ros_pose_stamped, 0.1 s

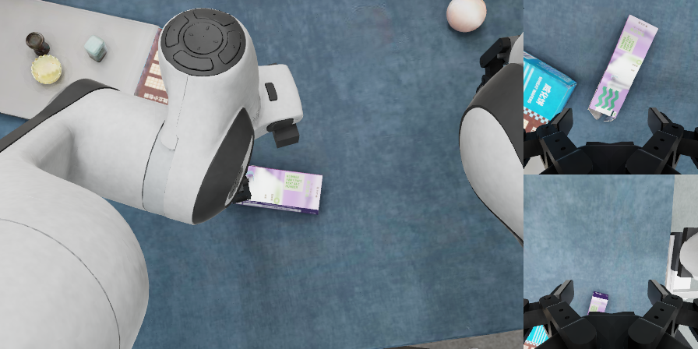R 317 -251 309, -3 -2 -100, -100 -2 3, 85. L 377 38 146, 0 -1 -100, -99 -16 1, 85. Camera 149 20 897, 26 -3 -97, -12 -99 0
right_pose: {position: {x: 0.3173, y: -0.2509, z: 0.3092}, orientation: {x: 0.715, y: -0.699, z: -0.003, w: 0.020}}
right_gripper: {position: 0.0849}
left_pose: {position: {x: 0.3772, y: 0.0384, z: 0.1460}, orientation: {x: 0.762, y: -0.648, z: 0.001, w: 0.004}}
left_gripper: {position: 0.0846}

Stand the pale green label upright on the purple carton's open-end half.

finished: true
